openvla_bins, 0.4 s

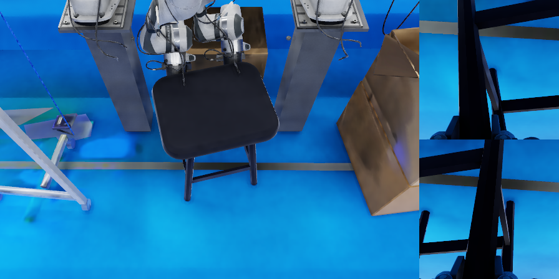R 104 -190 1405, 7 94 33, 100 -8 2, 33. L -133 -139 1371, 1 92 38, 100 -3 4, 34. Camera 1449, -1 -51 -86

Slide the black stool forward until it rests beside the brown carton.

128 95 147 128 130 129 1 128 96 147 127 129 130 0
